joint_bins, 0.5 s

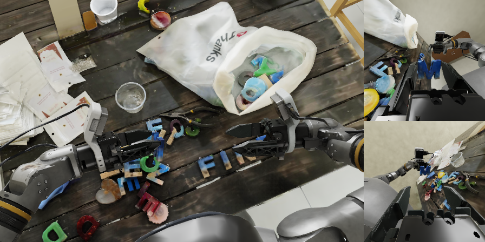R joints -23 -87 73 -5 107 -15 74, 191 -142 131, 27 96 -1, 64 -18 -75, 66. L joints -58 67 -66 -5 -103 28 -41, 245 6 142, 0 -98 -18, -67 -14 73, 46. Camera 84 4 701, 30 -11 -95, -34 -94 0

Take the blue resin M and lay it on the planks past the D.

179 154 85 106 138 127 111 207 176 108 157 99 110 105 165 2
